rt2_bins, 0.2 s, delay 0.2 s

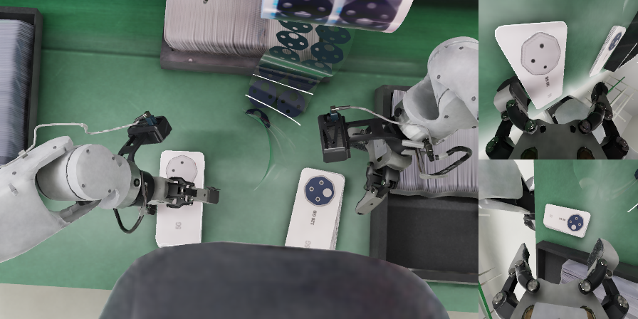R 310 -166 131, -44 43 -79, 89 9 -45, 116. L 274 97 39, -2 -57 -82, 3 -82 57, 120. Camera 185 3 1058, 16 1 -99, 6 -100 0

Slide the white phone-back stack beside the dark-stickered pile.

0 128 128 128 128 128 128 7 128 119 128 128 128 128 1
